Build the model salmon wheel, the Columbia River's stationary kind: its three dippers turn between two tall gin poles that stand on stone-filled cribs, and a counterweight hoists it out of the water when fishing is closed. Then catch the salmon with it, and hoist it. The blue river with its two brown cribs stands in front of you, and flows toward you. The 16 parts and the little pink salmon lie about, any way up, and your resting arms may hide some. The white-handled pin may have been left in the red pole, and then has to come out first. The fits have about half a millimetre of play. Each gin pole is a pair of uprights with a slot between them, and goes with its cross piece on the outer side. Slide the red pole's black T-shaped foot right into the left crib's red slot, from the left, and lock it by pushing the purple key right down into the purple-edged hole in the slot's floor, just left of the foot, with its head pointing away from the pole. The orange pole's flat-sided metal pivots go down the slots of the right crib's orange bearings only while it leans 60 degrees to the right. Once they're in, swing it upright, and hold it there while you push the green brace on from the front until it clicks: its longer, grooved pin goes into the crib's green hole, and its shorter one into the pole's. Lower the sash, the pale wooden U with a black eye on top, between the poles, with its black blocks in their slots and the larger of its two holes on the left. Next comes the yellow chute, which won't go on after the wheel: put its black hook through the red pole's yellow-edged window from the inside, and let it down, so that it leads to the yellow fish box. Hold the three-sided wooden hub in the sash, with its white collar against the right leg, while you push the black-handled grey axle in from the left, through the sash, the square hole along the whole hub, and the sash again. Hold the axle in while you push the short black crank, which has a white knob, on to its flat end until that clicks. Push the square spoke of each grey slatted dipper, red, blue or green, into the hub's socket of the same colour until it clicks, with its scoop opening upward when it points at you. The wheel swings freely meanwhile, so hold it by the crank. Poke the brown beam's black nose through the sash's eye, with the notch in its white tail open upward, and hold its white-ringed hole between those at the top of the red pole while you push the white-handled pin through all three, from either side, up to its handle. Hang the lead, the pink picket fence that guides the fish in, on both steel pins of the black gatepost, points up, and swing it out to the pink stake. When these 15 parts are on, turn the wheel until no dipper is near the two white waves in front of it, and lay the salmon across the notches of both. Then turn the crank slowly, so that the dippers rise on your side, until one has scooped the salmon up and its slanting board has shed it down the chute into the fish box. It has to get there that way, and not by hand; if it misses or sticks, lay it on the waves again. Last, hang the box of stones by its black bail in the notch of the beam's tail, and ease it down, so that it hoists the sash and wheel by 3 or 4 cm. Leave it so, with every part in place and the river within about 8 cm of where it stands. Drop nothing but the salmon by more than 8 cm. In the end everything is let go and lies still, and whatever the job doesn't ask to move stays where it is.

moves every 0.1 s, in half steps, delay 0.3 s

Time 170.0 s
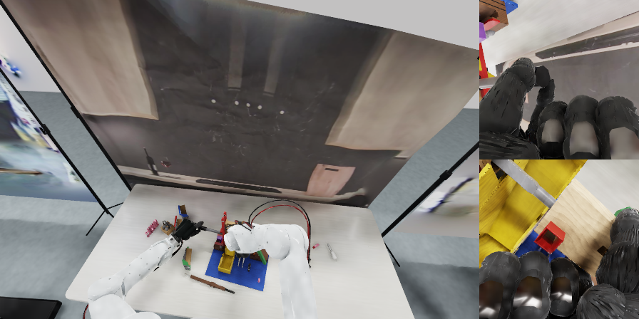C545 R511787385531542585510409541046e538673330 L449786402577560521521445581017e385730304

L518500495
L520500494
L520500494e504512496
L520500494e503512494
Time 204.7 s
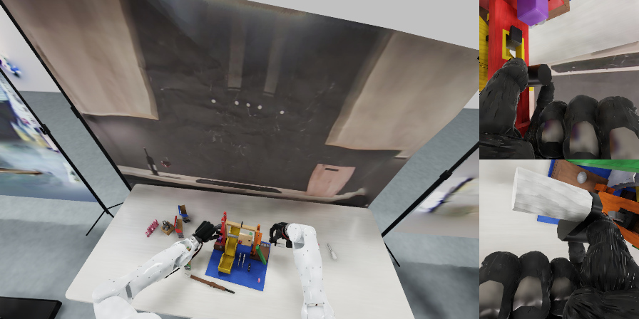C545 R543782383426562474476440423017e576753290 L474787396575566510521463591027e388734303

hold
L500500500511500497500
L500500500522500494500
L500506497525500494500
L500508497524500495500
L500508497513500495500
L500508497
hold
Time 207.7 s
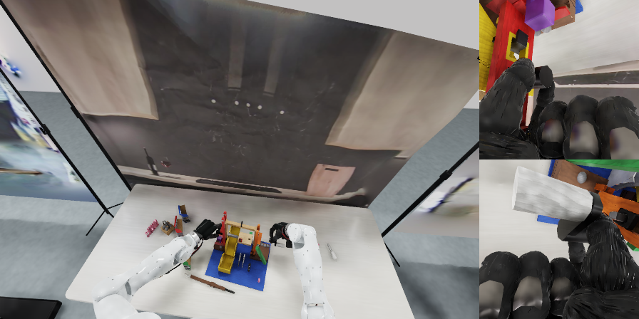C545 R543782383426562474476440423017e576753290 L474787396572569498521480596017e387732305

hold
hold
hold
L500500500486500503490
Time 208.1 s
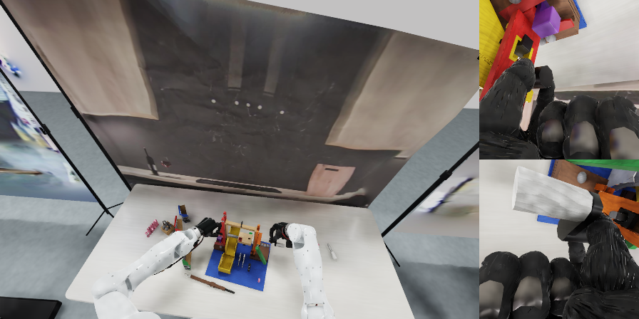C545 R543782383426562474476440423017e576753290 L474787396570571489522494597017e388730308

L500500500470500508490
L501498501466502509490
L501498501469502509490
L501498501469500509490
L501500501468500508490
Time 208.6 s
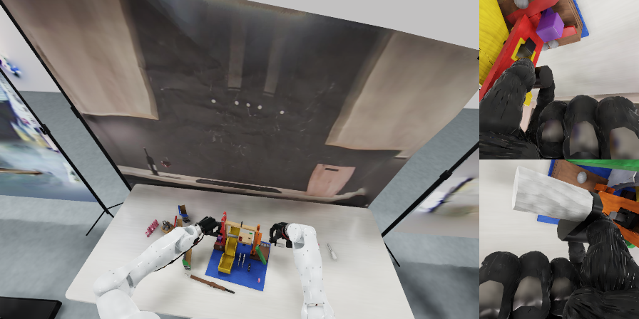C545 R543782383426562474476440423017e576753290 L474788396567571479522508597017e389729310

L501500501468500508490
L501500501466500509490
L501498501466500509490
L501498501469500509490
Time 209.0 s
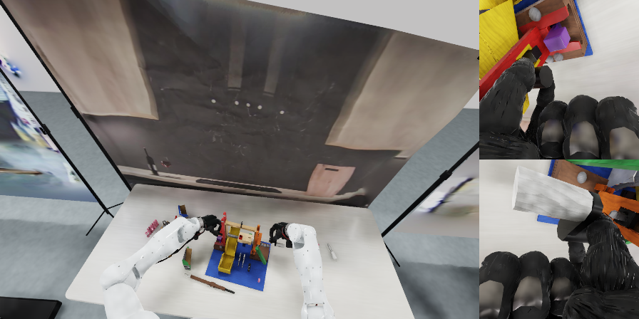C545 R543782383426562474476440423017e576753290 L474788396564569464521529593017e393727316

L501500501469500509490
L503500503468500508490
L503500503482500505490
hold
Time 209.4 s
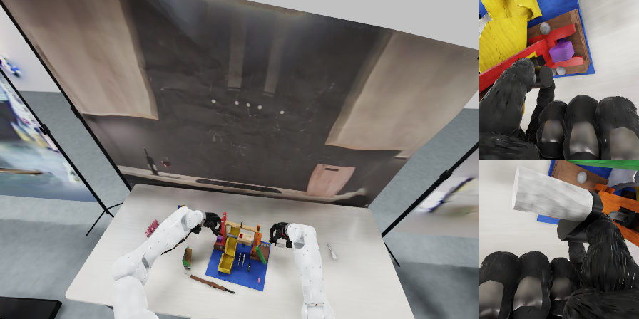C545 R543782383426562474476440423017e576753290 L474788396559561447517555582017e402724323

hold
hold
R489512495503500503490
R480522489506500503490
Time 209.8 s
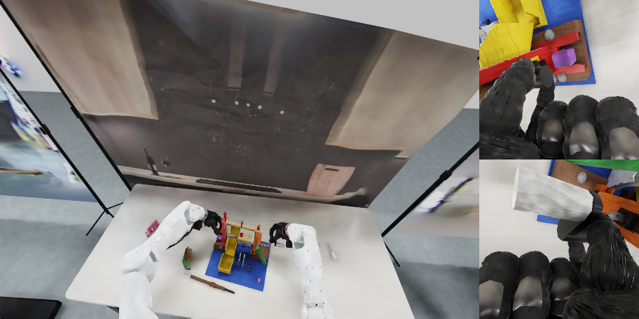C545 R543782383426562474476440423017e575753290 L474788396557556441516564575017e408723327

R481522488
R484518490501498501490
R483514492504498501490
R481514491
R483514492501498501490
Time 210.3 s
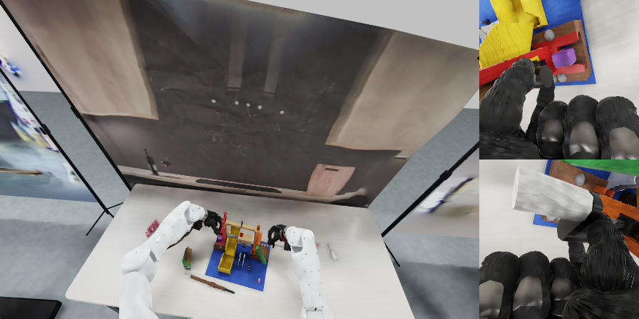C545 R541785382425562476477442422017e575755287 L474788396557556441516564575017e408723327

R489508495
R489506497
R486504500
R480502500501498501490
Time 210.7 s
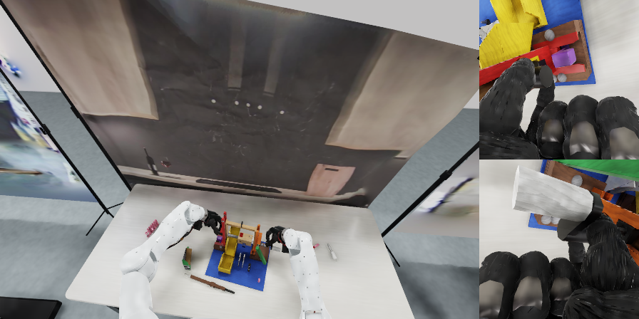C545 R539787380425562477478444421017e574756285 L474788396557556441516564575017e408723327

R484502502
R492502500
R496500499
hold
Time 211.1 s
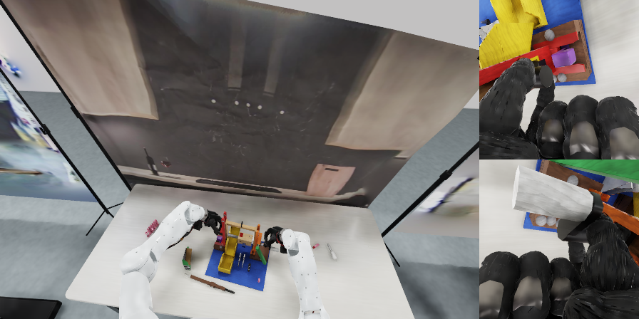C545 R536788380425562477479444420017e573757285 L474788396557556441516564575017e408723327

hold
R492500500
R486500500
R483500500 L501500499
R486500503
R485498505
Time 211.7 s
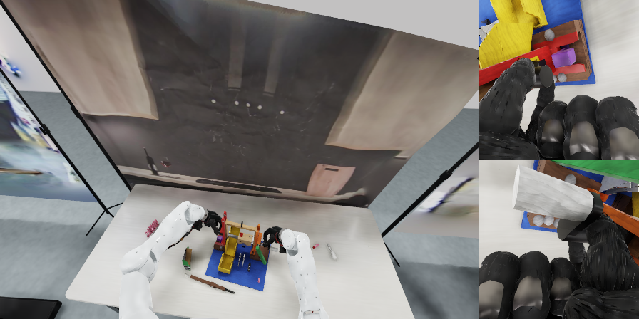C545 R535788381425562477479444420017e572757285 L474788396557556441516564575017e408723327

R485498505
R483500503
R485500505
R485500505
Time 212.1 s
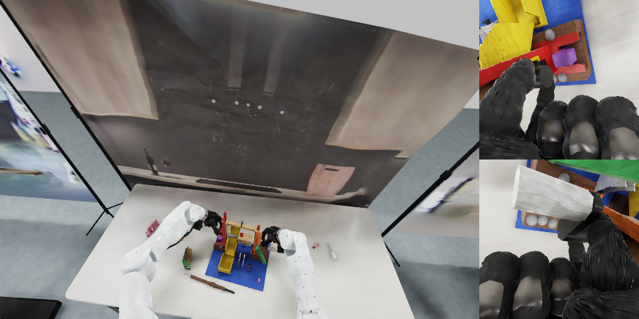C545 R533788381425562476479444420017e571757286 L474788396557556441516564576017e408723327

R485500505
R483500503
R483500503
R489500503
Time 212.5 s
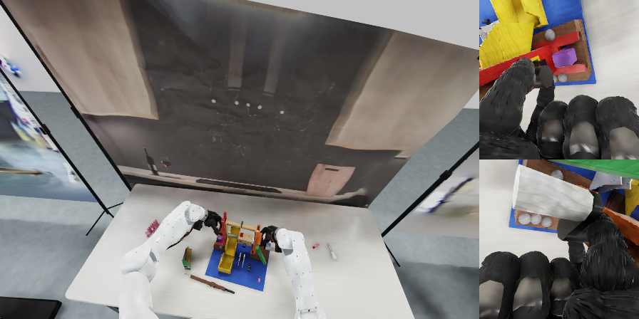C545 R530788382425562477479444420017e570757287 L474788396557556441516564576017e408723327

R493500502
R494500500
R494500500
R494500500
